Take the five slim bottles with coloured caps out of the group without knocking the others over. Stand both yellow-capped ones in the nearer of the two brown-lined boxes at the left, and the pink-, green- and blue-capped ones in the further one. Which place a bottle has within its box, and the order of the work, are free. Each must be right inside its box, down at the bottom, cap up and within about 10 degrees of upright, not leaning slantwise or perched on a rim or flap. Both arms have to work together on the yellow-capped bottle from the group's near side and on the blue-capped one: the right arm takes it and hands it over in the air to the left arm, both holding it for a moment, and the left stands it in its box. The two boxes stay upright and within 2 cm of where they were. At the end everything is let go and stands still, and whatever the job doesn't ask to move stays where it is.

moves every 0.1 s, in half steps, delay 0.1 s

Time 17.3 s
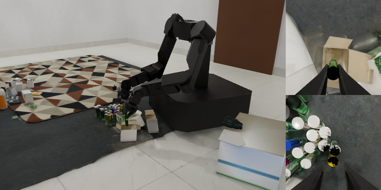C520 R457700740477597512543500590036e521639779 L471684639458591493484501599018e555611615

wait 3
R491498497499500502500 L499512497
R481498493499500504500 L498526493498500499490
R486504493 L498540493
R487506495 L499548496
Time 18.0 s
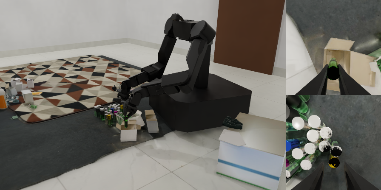C520 R457701739476596511543500590036e521640778 L470686638457590492484501599018e555612616

R489508496 L501550496
R488508498 L502550494
R489506496 L501550492
R489502496 L500550494
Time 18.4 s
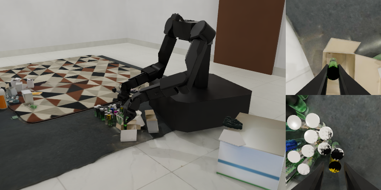C520 R457704739476596511543500590036e522640776 L468695638457590493484500599018e552615620

R487496493499500502474 L502548494
R487492493499500502474 L501546496
R487490495499500504488 L493528495
R487490495499500504494 L483510494498500499490
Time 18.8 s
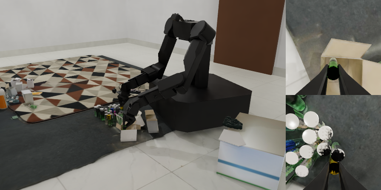C520 R457705739476596512543500590017e522640776 L467703637458590493484500599018e550617624

R489486496499500502494 L483502494
R488482498499500502494 L484502497
R484470497499498504504 L484496498
R484460497498498506500 L485490501
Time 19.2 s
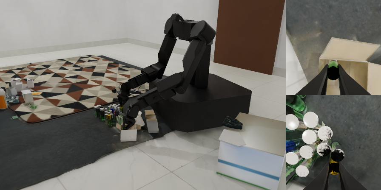C520 R457705739478597511544500590017e522640776 L467706637459591492483501599018e548617626

R479448499501496509500 L485488499499502504514
R480446508501498509500 L487488500499502504510
R478446513501498509500 L491486490497500501507
R479444512502498507500 L493482483
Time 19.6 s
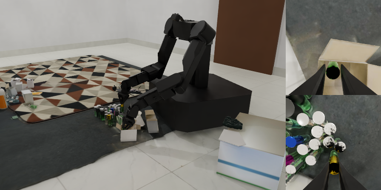C520 R458698737478597510544501590017e521639777 L466706637458590492483501599028e548617626

R480444510502498507500 L491472488
R476444506501496509500 L493464495
R480444508501496509500 L488452504500504506500
R482442508502498507500 L486444510500504506500
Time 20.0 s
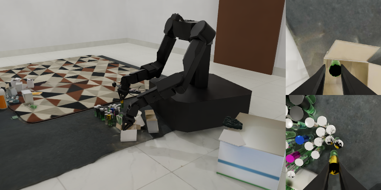C520 R458691737478597509543501590017e517637780 L467703635459591491482501598028e548616624

R482426504501496509500 L488426509501504504500
R481410500500492511500e458470534 L488410509500506506500
R487414489497476514500e467474539 L490394511501512509500
R495428477493466513500 L494388521503518510500
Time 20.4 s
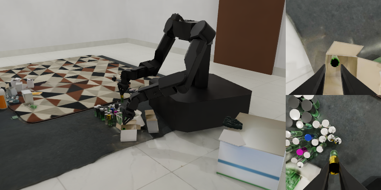C520 R457678736476597508540502592017e512634785 L467691636459591492483501599028e552613618

R506450477494462511500 L499406533505528515500
R504464478493462513500 L502430541507536517500
R509478482492464510500 L512456538508536513500
R515492486494464506500e500488542 L515470535509536512500
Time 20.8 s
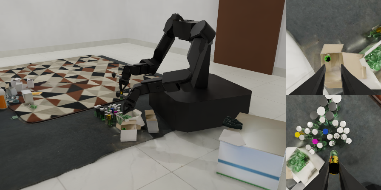C520 R459670728470595493510510599017e511631790 L468675643451587507506495600028e557607610

R510490489495466509500e493484542 L515474531506536513500
R501482490497464514500 L513472528506534513500
R505480480492464510500 L510468525504534512522
R506486483492464510500 L506466524505534515522
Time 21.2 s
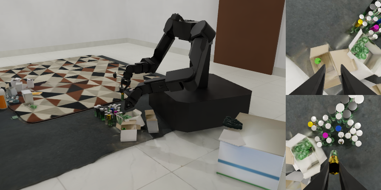C520 R460669723469593481487515598017e511630795 L471672649449582523528491595033e560604606

R506488489494466511500 L506468524505534515511
R505490491495466509500 L508474518502532513500
R504488489492464510500 L507476515502530511500
R501488490494466511500 L507476515504530512500
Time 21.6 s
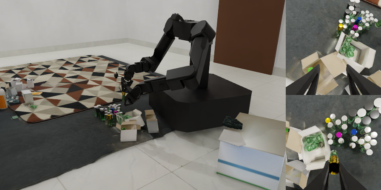C520 R463667716471590466460521589017e511629799 L472666657449575542553489584049e561600604

R503488492496466511500 L506482506502528511500
R502488488494466511500 L506486502501526509500
R498488489494466511500 L506486502501524509500
R493492489496466511500 L502484505500524511500
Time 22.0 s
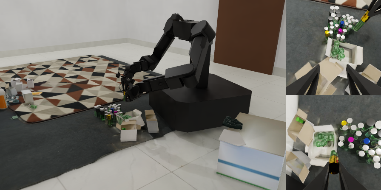C520 R466665710477585452436524573017e509626803 L474661662454568557572491569049e559597603

R492496493499468510500 L505484510500526511500
R494498494499468510500 L504484512503524510500
R494498492497466509500 L502486511503524510500
R494500492497468508500 L501488515502524507500
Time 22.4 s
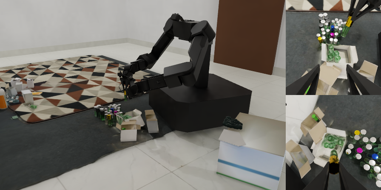C520 R467663704486580441418524551017e505623803 L477658665461563567584495554049e556594603

R490500492499470510500 L497490527502522507500
R493498491497468509500 L494494534503522510500
R493498491497468509500 L493504538504518508500
R491500490499468510500 L491512537501514504500
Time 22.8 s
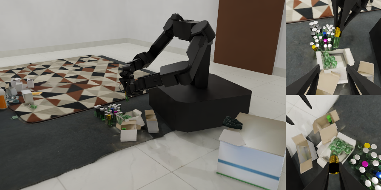C520 R469661697500575434405521523017e499618801 L477656672469558576592499538049e551594606

R491500488499472508500 L490516533499510502500
R491500488497478508500 L487516525
R497500484498480506500 L490516517
R500502487501488503500 L495512509
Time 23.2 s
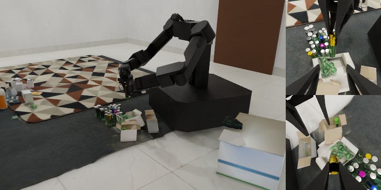C520 R469660695508573432402517506017e494614799 L475659678472557577594500534049e547596609

R498500489499488504500 L497512508
R500498487498484506500 L499514508
R496498486500486506500 L500514511
R498496487499490504500 L501512509
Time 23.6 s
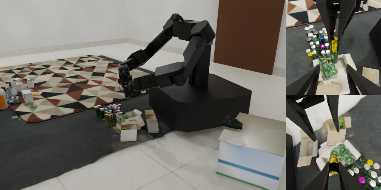C520 R470660693514572432401515496017e492613796 L474659679472557577594500534049e545597610

R499498491499492504500 L501514509
R500500494499490504500 L500516511
R498500495501494503500 L502514511
R495500496 L506514506
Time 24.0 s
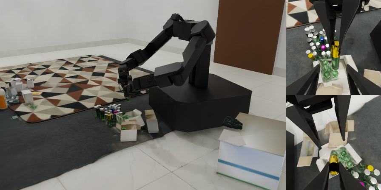C520 R470659690517571431402514490017e490612793 L473660681472557577594501534049e544597612

L506512500
L506512500
L506512500
L508512501
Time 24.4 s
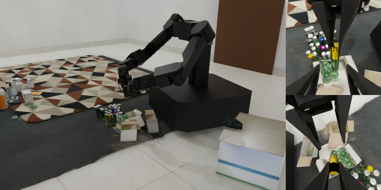C520 R470659690517571432402514489017e490612793 L473660681472557577594501534049e544597612

L506510502
L504506501
hold
hold
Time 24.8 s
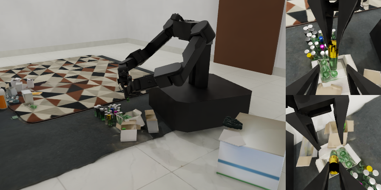C520 R470659690517571432401513489017e489611793 L474662681472558577594500534049e544598612

hold
R501498498 L497508508
L495514515
L492522529
L490528535
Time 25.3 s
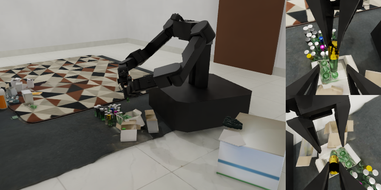C520 R470659690517571432401513489017e489611793 L473663683472558577594501534049e543599614

L492522529500500500487
L496514518500500500487
R503506503 L499506504500500500469
R507512509501500498500 L498502499500500500475
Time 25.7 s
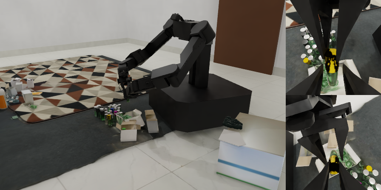C520 R470659690517571432401513489017e489611793 L471667689472558577594501533029e540601618

R506510508497500497521 L501498498502500501488
R504506508494500500521 L500496500506500500493
R500506513489500502513 L499498497510500501493
R499504515480498501500 L498502495511498504493
